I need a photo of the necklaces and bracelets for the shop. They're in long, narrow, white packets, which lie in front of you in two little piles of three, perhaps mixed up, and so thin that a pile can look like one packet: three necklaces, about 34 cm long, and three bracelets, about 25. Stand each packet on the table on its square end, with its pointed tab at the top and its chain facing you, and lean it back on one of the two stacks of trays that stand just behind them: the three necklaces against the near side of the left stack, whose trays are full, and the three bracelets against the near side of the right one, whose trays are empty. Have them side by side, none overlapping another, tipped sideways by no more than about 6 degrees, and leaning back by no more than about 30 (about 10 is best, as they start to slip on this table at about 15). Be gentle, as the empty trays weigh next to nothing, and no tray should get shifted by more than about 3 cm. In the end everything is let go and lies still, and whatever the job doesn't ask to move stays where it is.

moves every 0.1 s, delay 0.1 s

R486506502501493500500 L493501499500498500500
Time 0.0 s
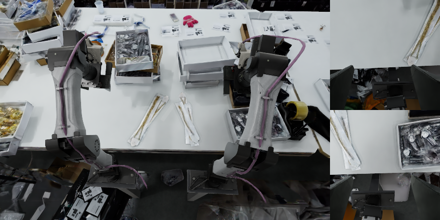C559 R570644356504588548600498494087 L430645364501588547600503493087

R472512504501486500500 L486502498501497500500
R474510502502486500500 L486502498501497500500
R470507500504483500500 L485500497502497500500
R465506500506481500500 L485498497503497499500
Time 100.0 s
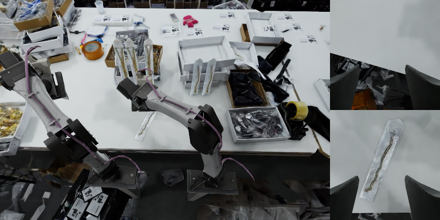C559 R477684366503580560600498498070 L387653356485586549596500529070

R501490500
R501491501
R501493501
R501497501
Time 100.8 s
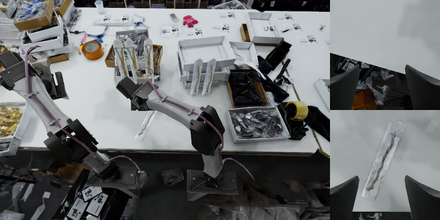C559 R477682366502579561600499498070 L387653356485586549596500529070

R501523498486507500494
R497533499481510502500
R495547499477512502500
R497551499475513503500
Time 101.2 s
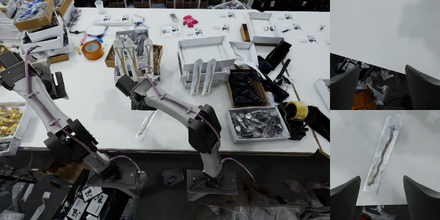C559 R477683364505585553600499493064 L387653356485586549596500529070

R496547498476513505500
R495541497476513506500
R495539496476512507500
R495539496475512507500
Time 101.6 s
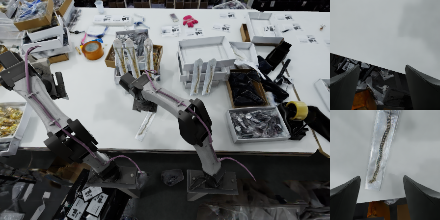C559 R477693365508594533598499480064 L387653356485586549596500529070

R496539495474512507500
R496540495475513508500
R496540494476512508500
R496540493481509506500
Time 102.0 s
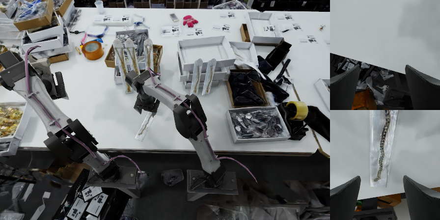C559 R477701365504599513595500469064 L387653356485586549596500529070

R496538494487505504500
R498537493490503502500
R502538492491502500500
R505538491491502498500
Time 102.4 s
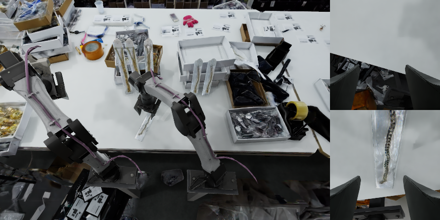C559 R475706365499600506593503464064 L387653356485586549596500529070

R506536492491502498500
R506536492492501498500
R506535492492501498500
R507535492492501497500
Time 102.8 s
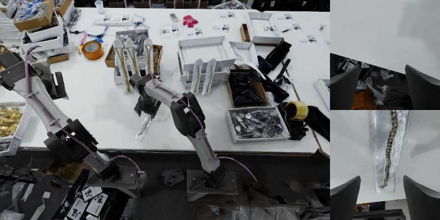C559 R475709365498600506593504464064 L387653356485586549596500529070

R507534492492501497500
R507532492491502497500
R507530491491501497500
R507527492492501498500
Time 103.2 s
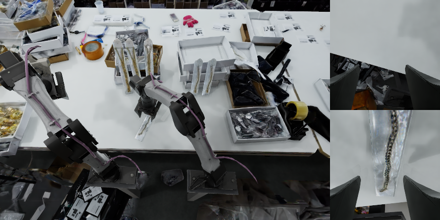C559 R475712365498600505593503464064 L387653356485586549596500529070

R507525492492501498500
R507525492492502498500
R507525492492502498500
R506522494494501498500
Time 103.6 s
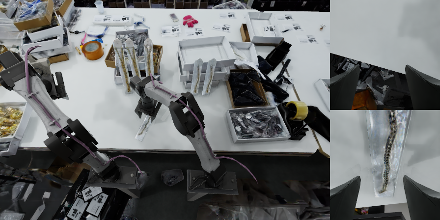C559 R475714364499600503593502463064 L387653356485586549596500529070

R504514496496501499500
R501504498
hold
hold
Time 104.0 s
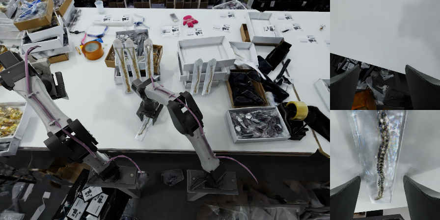C559 R477718363500600499593499463064 L387653356485586549596500529070

hold
R500500500500500500464
R500500500500500500464
R500500500500500500480
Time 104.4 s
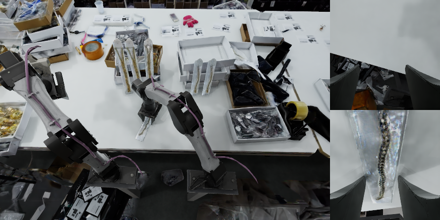C559 R477718363500600498593499462047 L387653356485586549596500529070

R500500500500500500483
R500500500500500500483
R500500500500500500483
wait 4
R500480500
R501460500
R500453504509497498490
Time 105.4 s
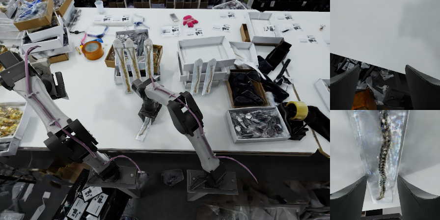C559 R478717362502600496593496462046 L387653356485586549596500529070

R496452512519494499490
R504451513525492496490
R509446511528491495490
R518447512530490494490
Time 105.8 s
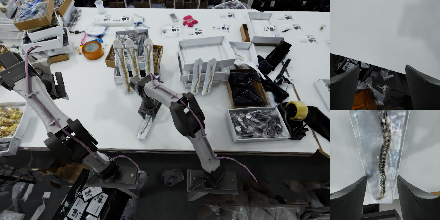C559 R479709363506600507594497465046 L387653356485586549596500529070

R526450513529490492490
R534454515529490491490
R538457516529490491490
R543459515528490491490
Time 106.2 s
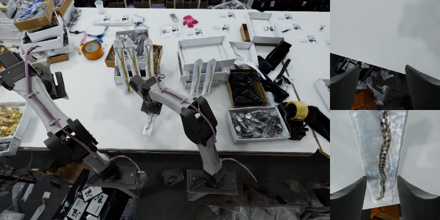C559 R485699366509594534596501473046 L387653356485586549596500529070

R546460515526491491490
R538466512521492492490
R541469513519494492490
R544470515519494492490
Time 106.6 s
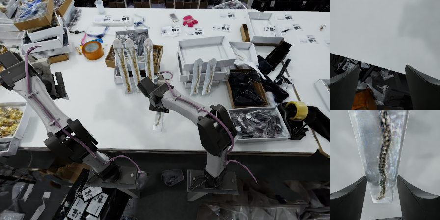C559 R495692368508583555598502482046 L387653356485586549596500529070

R545471513518494493490
R546470513519494493490
R546471513519494493490
R549473512518494492490
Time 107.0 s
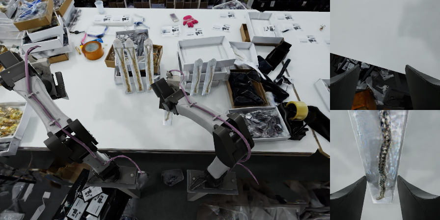C559 R507688373506572569599504487046 L387653356485586549596500529070

R550475512517494492490
R549477512516494493490
R545479511514493493490
R529483505509493494490
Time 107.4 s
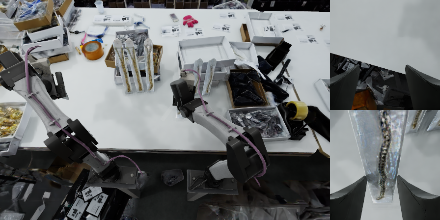C559 R523683378507557582599503490046 L387653356485586549596500529070

R527484505509492495490
R530483509512491497490
R538482511514492497490
R524484506510492497490
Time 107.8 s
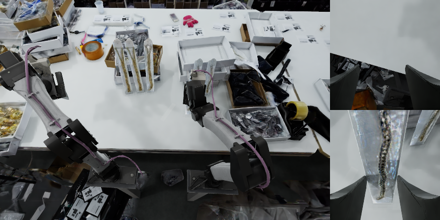C559 R535682382506548588600501493046 L387653356485586549596500529070

R521486507509491496490
R525485511511491497490
R534484513513492498490
R521486507509492498490
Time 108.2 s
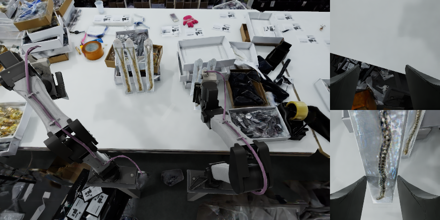C559 R547680386504538592600501496046 L387653356485586549596500529070

R518488508508491498490
R522488513510491498490
R531490516511492498490
R519498510506493498490
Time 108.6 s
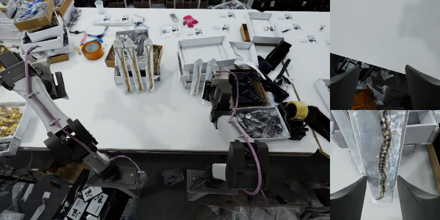C559 R558677390501527596600501498046 L387653356485586549596500529070

R515500511505491498490
R520496516508491498490
R527496519509493498490
R518495515507493499490
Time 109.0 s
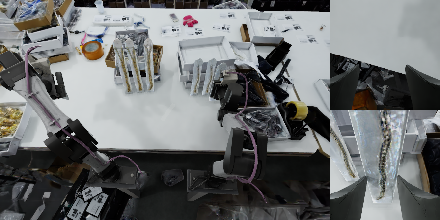C559 R568679394498520598600501502046 L387653356485586549596500529070

R509494517505493498490
R506490519505494498490
R507489521506496497490
R508486520506497497490
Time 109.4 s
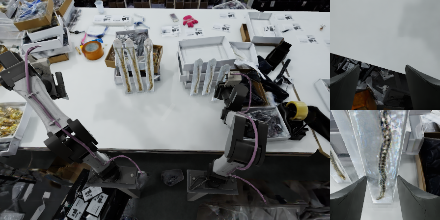C559 R572684398494519598600502506046 L387653356485586549596500529070

R507486518506498497490
R507484516506498497490
R507484515505499497490
R507484515505499497490
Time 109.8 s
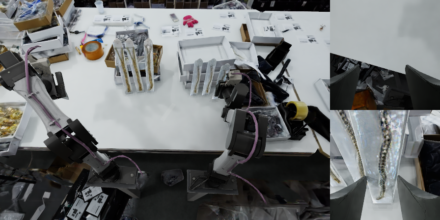C559 R573686401493518598600502507046 L387653356485586549596500529070

R507484515506499497490
R508484515506499497490
R506484512505499497490
R504482511505499497490
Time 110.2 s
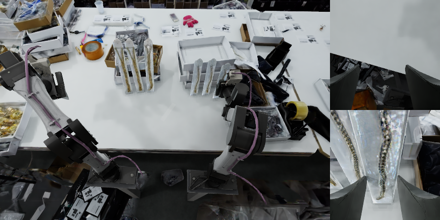C559 R575687403493517598600502507046 L387653356485586549596500529070

R504480510505499497490
R504480509505499497490
R503481509505499497490
R503481509505499497490
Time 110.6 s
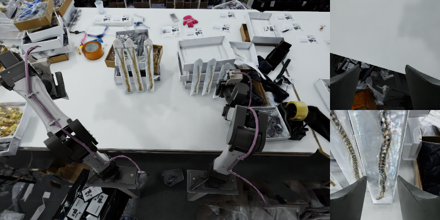C559 R575686403493517598600502507046 L387653356485586549596500529070

R503485507504499498490
R502491503
R501496501
R500498501
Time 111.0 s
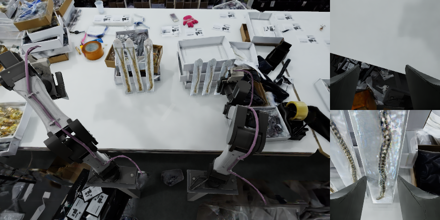C559 R576683405492513599600500508046 L387653356485586549596500529070

R500498501
hold
hold
hold
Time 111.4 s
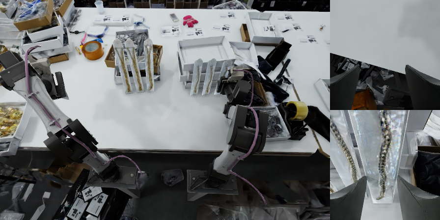C559 R576683405492513599600500508046 L387653356485586549596500529070

hold
R499503507
R499507515
R498513514
R498517509
R497515504
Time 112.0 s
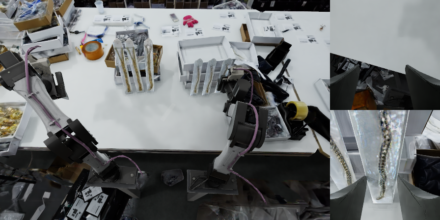C559 R577684409492512599600499508046 L387653356485586549596500529070

R496512502
R496510501
R495510500
R495510500
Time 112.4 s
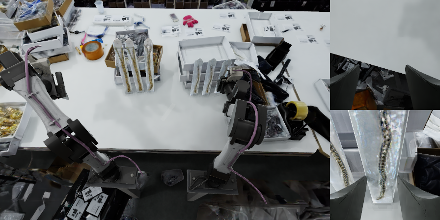C559 R577686410492511599600499508046 L387653356485586549596500529070

R495510499
R495509499
R495508499
R495508499
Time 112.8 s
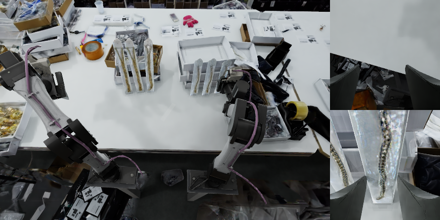C559 R577687410492511599600499508046 L387653356485586549596500529070

R495508499
R496508498498501500514
R498507498498501500511
R500506498498501500509
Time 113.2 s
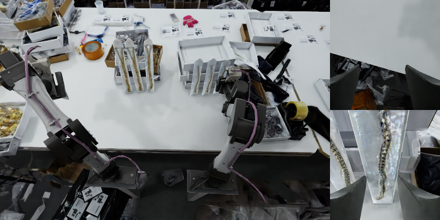C559 R576687410492512599600499508052 L387653356485586549596500529070

R500505497
R500505497
R499505497
R501501483
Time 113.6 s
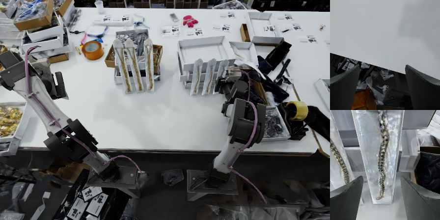C559 R576688410493512599600499508057 L387653356485586549596500529070

R502497469
R503488462
R505476473505499499500
R505475478506499499514
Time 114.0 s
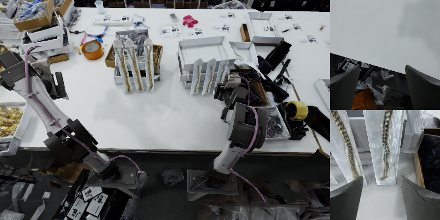C559 R576691401494517598600501506057 L387653356485586549596500529070

R503482478504498499514
R502483478504498499508
R502481482504498499500
R501483485503498499500
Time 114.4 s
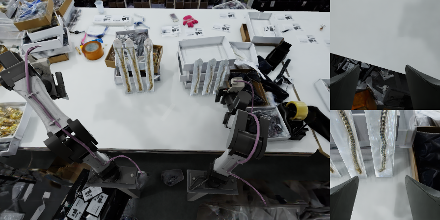C559 R577689394494516599600501506070 L387653356485586549596500529070

R501485488503498499500
R501486489503498499500
R501487489503498499500
R501487489503498499500
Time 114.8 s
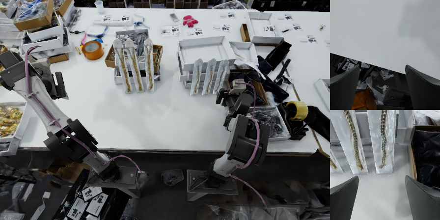C559 R577688391494515599600501506070 L387653356485586549596500529070

R501486489503498499500
R501487492503498499500
R501488495503498498500
R501489497503498499500
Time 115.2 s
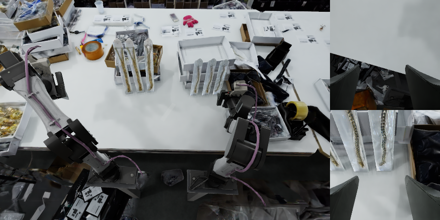C559 R577687388493515599600501507070 L387653356485586549596500529070

R501490497503499499500
R501490497503499499500
R501490497503499499500
R500490498503499499500
